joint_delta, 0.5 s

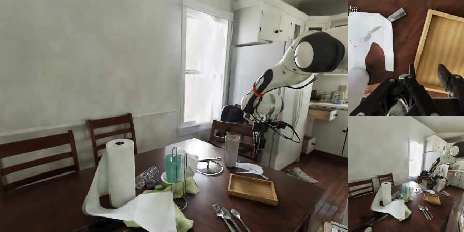R joints -22 22 -27 -114 15 133 -87, 404 -446 184, -1 0 -100, -49 87 1, 35. Camera 189 575 584, 60 -77 -22, -79 -62 1

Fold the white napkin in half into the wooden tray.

R456556515578522470443495
